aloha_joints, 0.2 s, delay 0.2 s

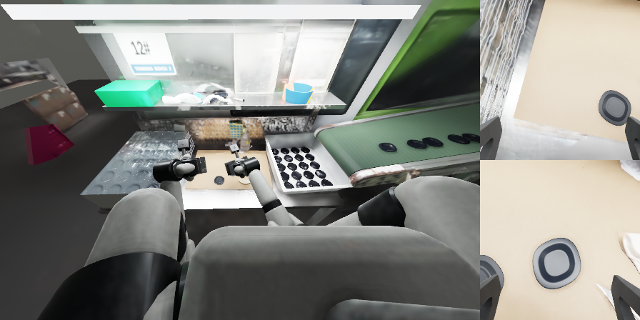R joints 9 -13 -30 -99 -16 57 0, 561 90 106, 65 30 -70, 42 -91 1, 80. L joints 20 10 18 -149 31 84 19, 467 277 206, 69 13 -71, 19 -98 1, 90. Torso joints 669. Base. Camera 64 61 664, 69 0 -72, 0 -100 0
[0.352, 0.178, 0.309, -2.607, 0.548, 1.458, 0.338, 1.00, 0.153, -0.229, -0.525, -1.731, -0.277, 0.994, 0.000, 0.88, 0.669, 0.000, 0.000, 0.000]

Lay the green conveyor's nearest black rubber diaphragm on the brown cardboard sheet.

done
